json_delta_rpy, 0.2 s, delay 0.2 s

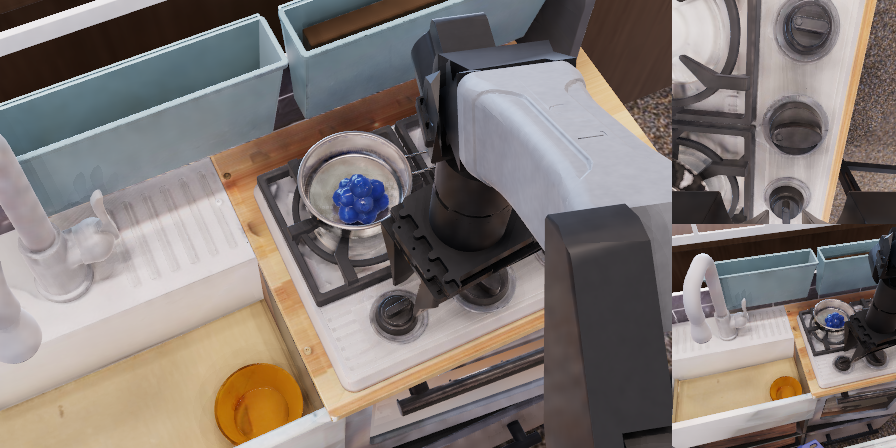R 275 -51 40, 1 -3 -100, -100 -5 -1, 28. Camera 35 139 725, 42 -21 -88, -45 -89 0

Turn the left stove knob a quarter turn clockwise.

{"arm": {"position": {"x": -3.8, "y": 0.7, "z": 28.3}, "grip": 0.81}}
